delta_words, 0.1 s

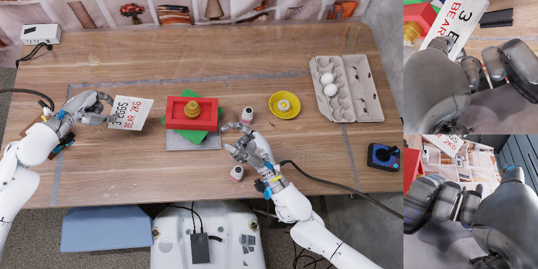R 64 769 298, -93 -36 2, 10 -29 -95, 45, tips -54 -136 233, -50 -191 233, -19 -137 131, 1 -142 128, 18 -151 119. L -254 836 409, 55 84 0, -29 18 94, 4, tips -73 157 217, -74 170 218, -42 139 132, -21 145 131, -2 149 119. Camera 1036, 0 93 37, 100 0 0

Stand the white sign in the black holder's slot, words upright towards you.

R right 63 up 11 away 15 tipaway 5 ccw 1 tipright 5 open 3t500500500i500501500m500500500 L left 11 down 11 away 32 cw 3 tipleft 14 close 4t500500500m500500500r500500500
